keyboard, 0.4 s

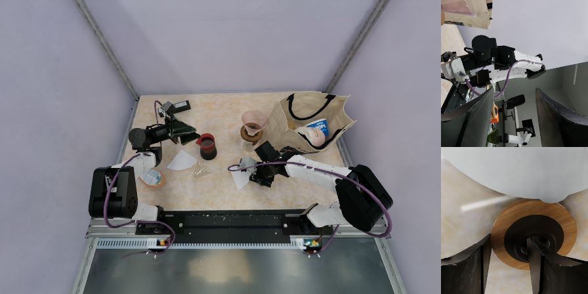R 162 835 302, -34 93 11, 25 -2 97, 42. L -114 560 387, 96 -15 23, -11 -98 -18, 50. Camera 854, -3 87 50, 100 3 0

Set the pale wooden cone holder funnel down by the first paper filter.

R> d10 r15 s5 x42 L> d15 r5 s3 k1 e3
